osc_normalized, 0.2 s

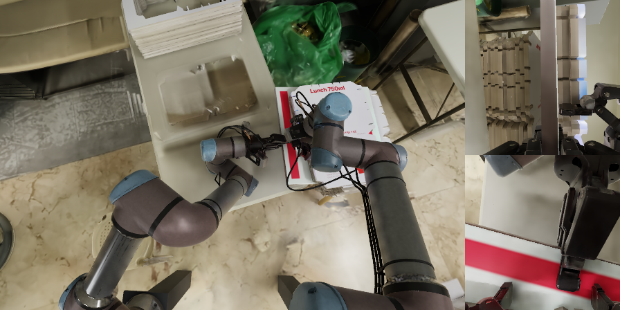R 621 -219 126, 0 12 -99, 94 34 4, 87. L 631 -195 119, 20 -96 -18, 3 -18 98, 17. Camera 325 -28 1036, 26 4 -96, 4 -100 -3

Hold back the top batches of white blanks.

[0.004, -0.017, -0.004, 0.000, 0.000, 0.000, -1.00, 0.000, 0.000, 0.000, 0.000, 0.000, 0.000, 1.00]
